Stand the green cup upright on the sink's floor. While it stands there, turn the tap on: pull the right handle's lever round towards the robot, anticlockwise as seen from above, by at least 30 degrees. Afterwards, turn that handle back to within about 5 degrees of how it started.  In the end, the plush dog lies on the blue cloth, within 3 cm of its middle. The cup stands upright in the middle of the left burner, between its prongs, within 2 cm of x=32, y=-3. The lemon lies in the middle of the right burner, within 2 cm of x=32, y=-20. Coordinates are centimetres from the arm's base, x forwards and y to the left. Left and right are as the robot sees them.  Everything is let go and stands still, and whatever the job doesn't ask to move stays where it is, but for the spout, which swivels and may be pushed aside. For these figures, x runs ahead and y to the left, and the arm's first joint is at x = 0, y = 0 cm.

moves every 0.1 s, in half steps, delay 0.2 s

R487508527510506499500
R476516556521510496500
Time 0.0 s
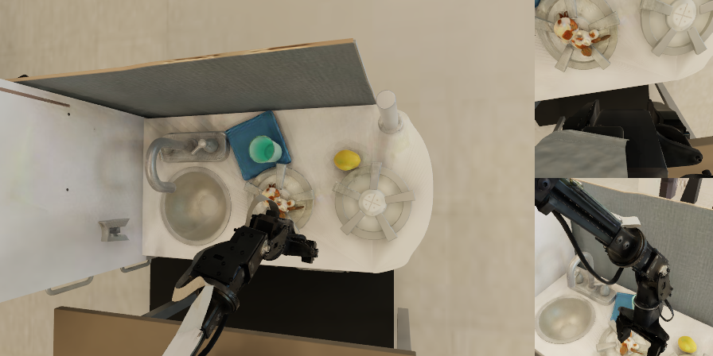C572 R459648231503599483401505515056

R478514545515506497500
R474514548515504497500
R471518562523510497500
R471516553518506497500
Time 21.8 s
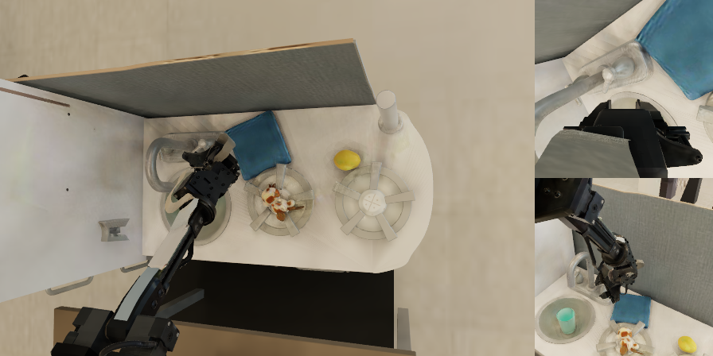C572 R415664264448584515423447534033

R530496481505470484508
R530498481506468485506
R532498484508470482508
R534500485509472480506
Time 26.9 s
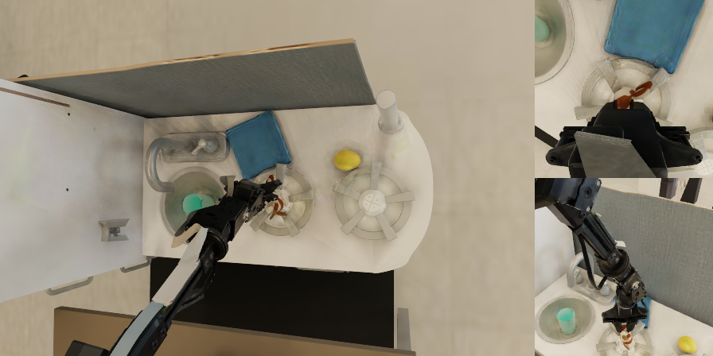C572 R441668250493599509423500437000

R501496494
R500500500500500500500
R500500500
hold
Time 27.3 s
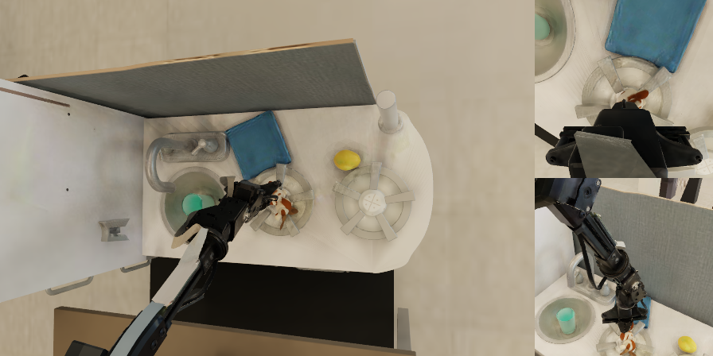C572 R441668249493599508423500436000

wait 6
R489492498498500499540
R480488498498500499540
R476488497500498500540
R479490497500496500525
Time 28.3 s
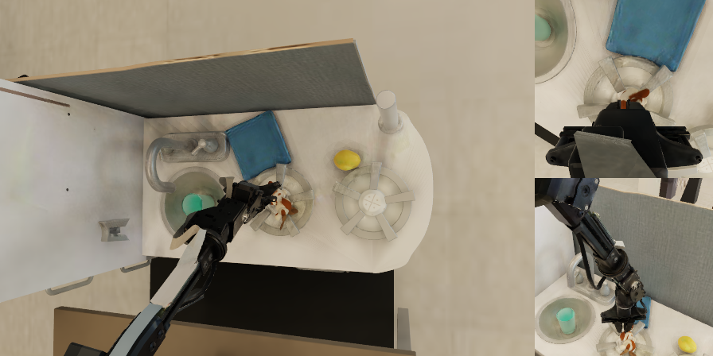C572 R439667249493599508422500437031

R484492495500498500511
R486492496
R486492496
R485492498
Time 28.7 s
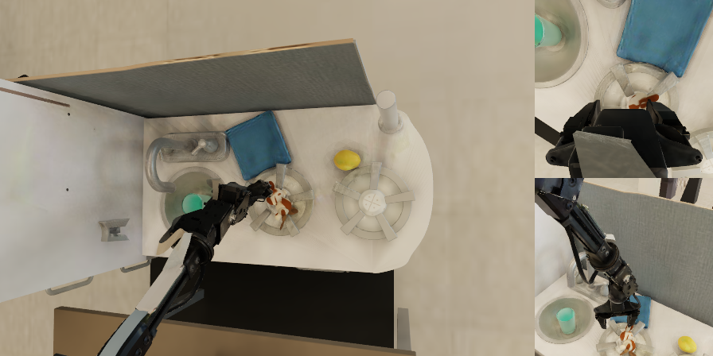C572 R436665248493599509423500437054

R488494497
R492498498
hold
hold
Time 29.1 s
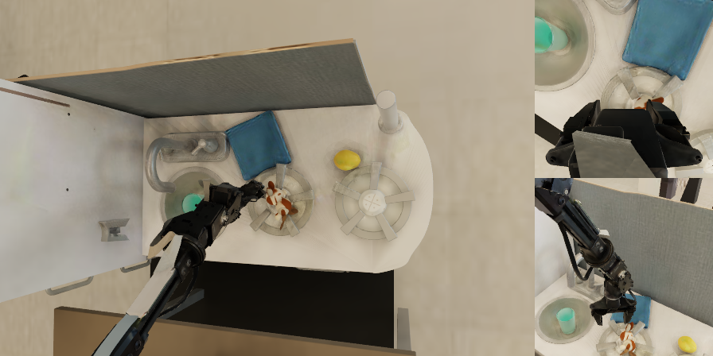C572 R434664248493599509423500437054

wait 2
R527506497493504496500
R557512494488508493500
R566516495489508491500
R569516494489512491500
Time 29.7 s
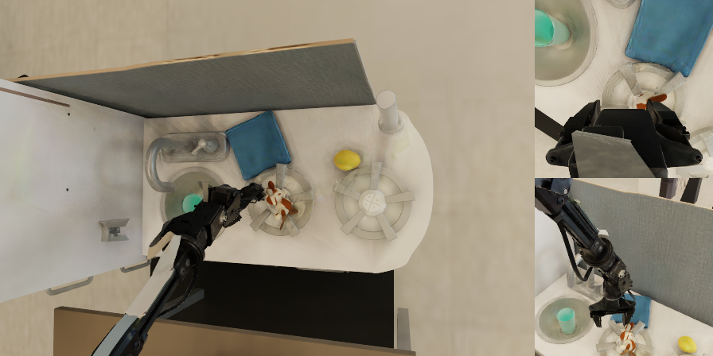C572 R437664247495600504423499436054

R542512495494508494500
R522520502
R514530508503500499500
R511536504
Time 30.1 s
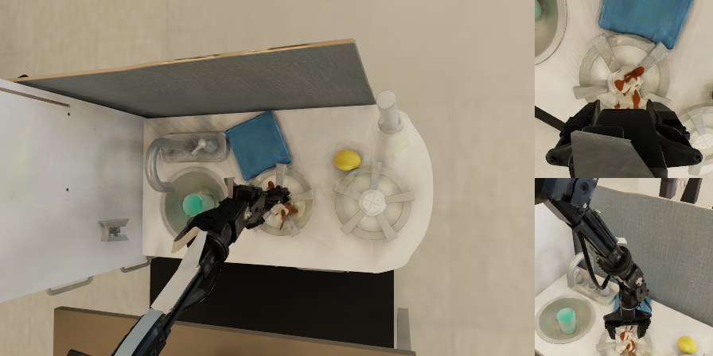C572 R445666245500600499420499440054

R510532503
R507526504
R504516505
R506514506
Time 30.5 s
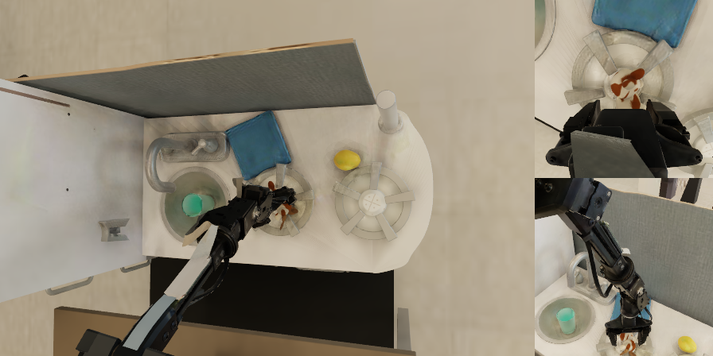C572 R446672245500600499420499440054

R506516506
R504518505
R505518503
R506518506
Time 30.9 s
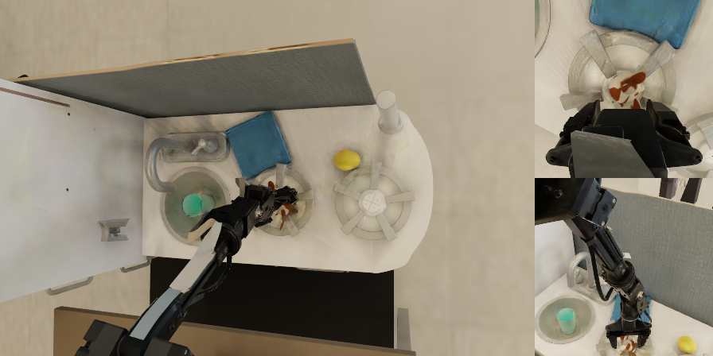C572 R446675245500600498420499440054

R506512506
R506506506
R505506503
R505506503
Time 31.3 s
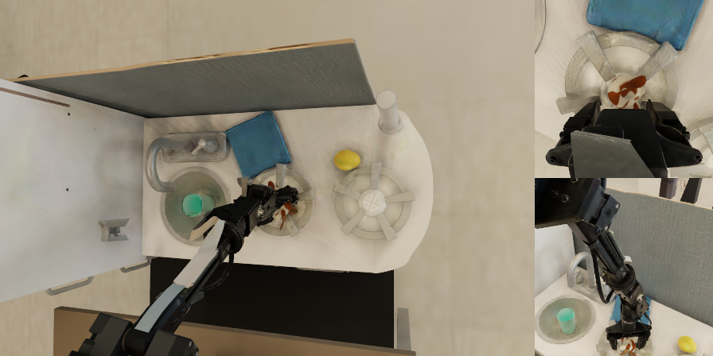C572 R446676245500600499420499440054

R505506503
R505506503
R504506500
R504504500
R502504501
R503504499
R503504499
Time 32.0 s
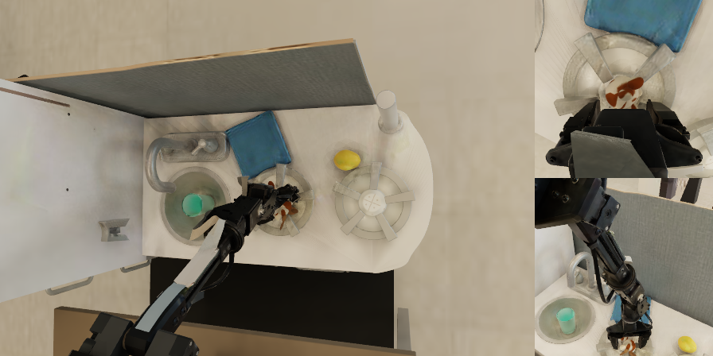C572 R446676246500600500420500440054

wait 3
R503502495500500500495
R504500493500500500495
R501500494500500500495
R500500496498500499495
R501498498498500499495
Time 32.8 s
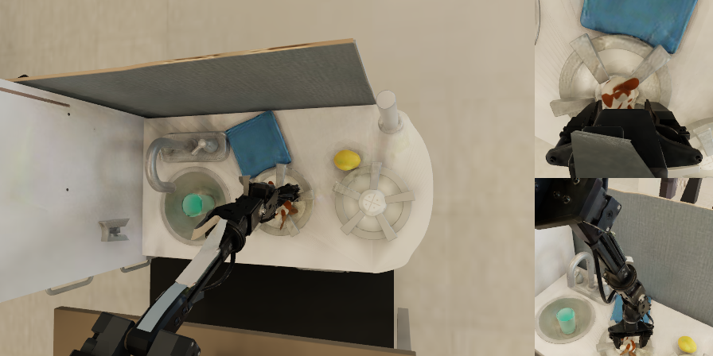C572 R447676247500600502420501440049

R499498495497502501495
R498498496499502502495
R499498497499502502495
R498498499499502502495
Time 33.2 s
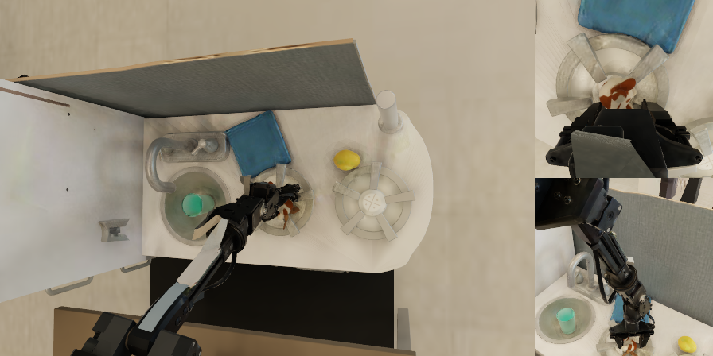C572 R448676247501600502421502439042

R498498499500500500495
R498500499500500500495
R498500499500500500495
R498500499500500500495
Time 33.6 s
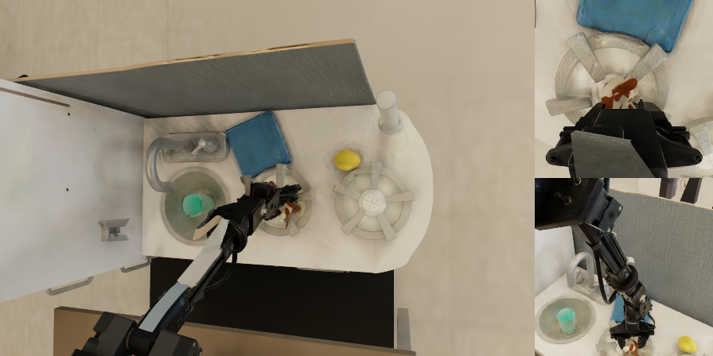C572 R448676247501600502421502439035

R498500499500500500495
R498500499500500500495
R500498500500500500495
R499498502500498500495
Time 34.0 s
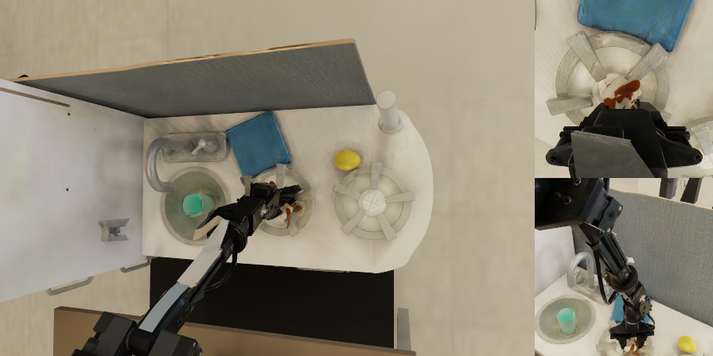C572 R448676247501600502421502439029

R499500502500500500495
R501500503500500500495
R500500500500500500495
R501498503500500500495
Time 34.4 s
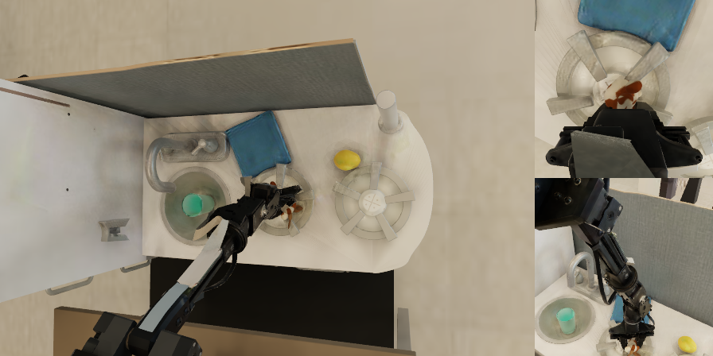C572 R448676247501600502421502439023

R499500502500500500495
R499500502500500500495
R500500500500500500508
R500500500
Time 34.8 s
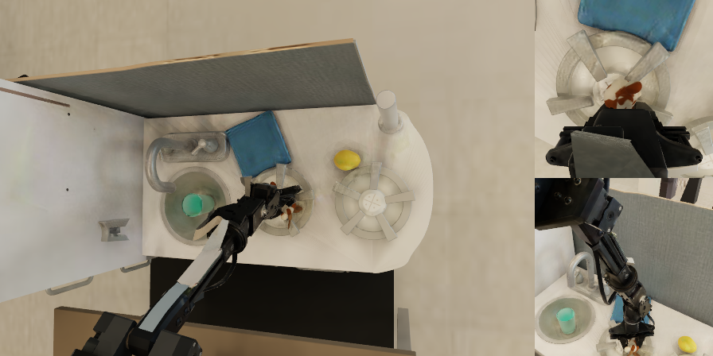C572 R448676247501600502421502439022

hold
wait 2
R500484496
R499470490497500501500
R488458512501512503500
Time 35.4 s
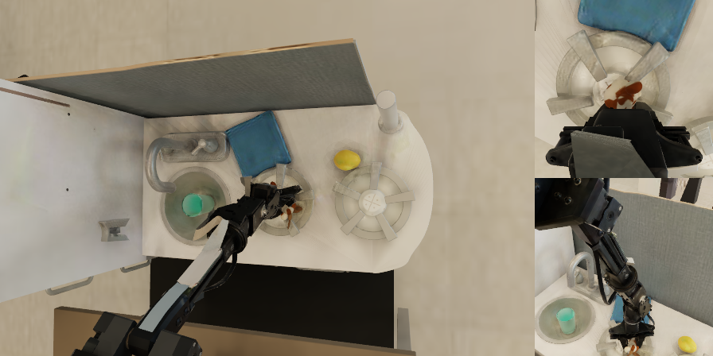C572 R448676246501600501421501439022

R477450540508522502500
R468472558508522502500
R459494569505518503500
R470502547503512502500
